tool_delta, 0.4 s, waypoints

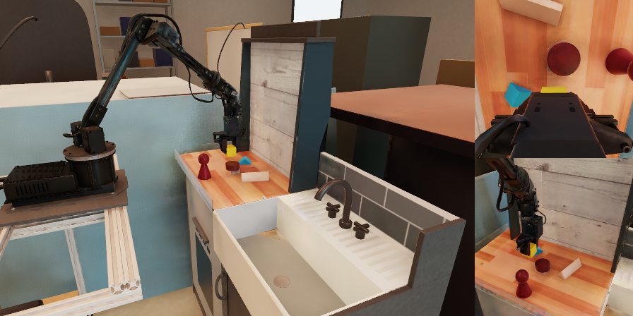R -23 303 884, 1 100 1, -91 1 -41, 29. Camera 362, 0 35 94, 100 0 0

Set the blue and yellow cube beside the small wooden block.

R493506526499500501471
